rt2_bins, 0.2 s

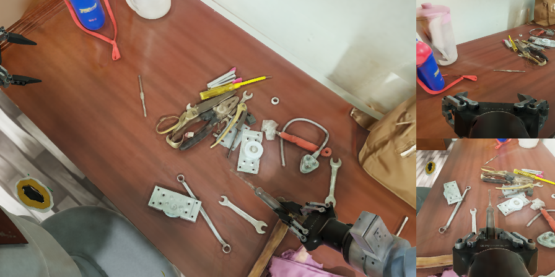R 422 -230 79, 0 69 -72, 100 1 1, 20. L 301 398 135, 68 -37 -63, -52 -85 -6, 103. Camera 228 -202 751, 29 26 -92, 67 -74 0

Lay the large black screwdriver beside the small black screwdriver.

0 136 107 130 127 128 78 255 128 84 121 133 131 100 100
